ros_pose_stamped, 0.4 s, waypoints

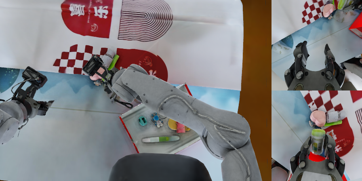R 453 145 83, 22 34 -91, 84 -53 0, 43. L 350 354 191, 45 -21 -87, -43 -90 0, 54. Camera 189 32 1287, 19 2 -98, 8 -100 0
right_pose: {position: {x: 0.4534, y: 0.1446, z: 0.0832}, orientation: {x: -0.857, y: -0.472, z: -0.182, w: 0.101}}
right_gripper: {position: 0.0434}
left_pose: {position: {x: 0.3498, y: 0.3537, z: 0.1910}, orientation: {x: 0.942, y: -0.214, z: 0.251, w: 0.056}}
left_gripper: {position: 0.0540}

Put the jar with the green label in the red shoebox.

right_pose: {position: {x: 0.4436, y: 0.1244, z: 0.1429}, orientation: {x: -0.878, y: -0.429, z: -0.190, w: 0.092}}
right_gripper: {position: 0.0004}
left_gripper: {position: 0.0541}
